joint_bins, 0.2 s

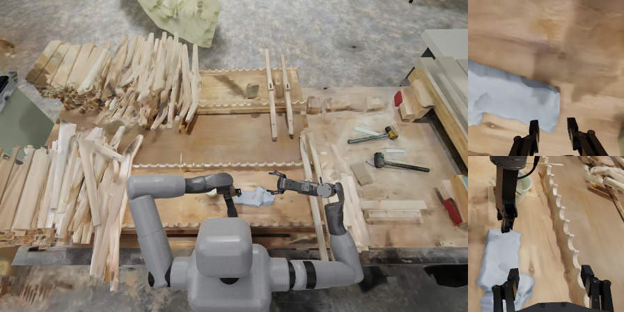R joints 7 54 10 -115 19 14 72, 399 -174 185, 37 81 -46, 87 -13 47, 72. L joints -119 19 124 -105 -13 -2 -50, 388 -7 43, 17 -18 -97, -15 97 -21, 34. Camera -88 -28 1207, 52 2 -85, 1 -100 -2

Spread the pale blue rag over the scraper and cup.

160 131 89 130 114 110 130 255 128 128 128 128 128 128 128 119
